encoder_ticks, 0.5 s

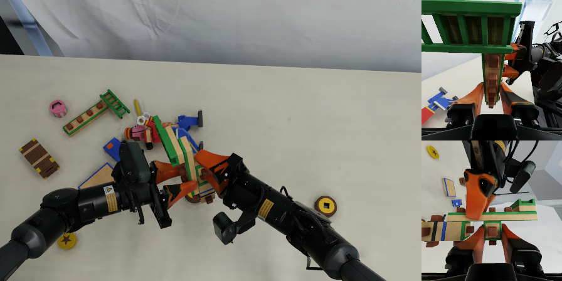R joints 22 84 -37 -41 -43 -54, 298 -15 281, 56 82 -11, 12 6 99, 31. L joints -24 82 -38 69 -48 -58, 282 17 251, 39 -89 -23, -89 -43 14, 32. Camera -17 -42 989, 46 2 -89, 4 -100 0
2298,3001,1626,1582,1564,1434,31,1773,2986,1617,2831,1497,1391,32

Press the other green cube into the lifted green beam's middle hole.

2300,3001,1627,1591,1564,1429,0,1772,2982,1620,2822,1502,1400,46
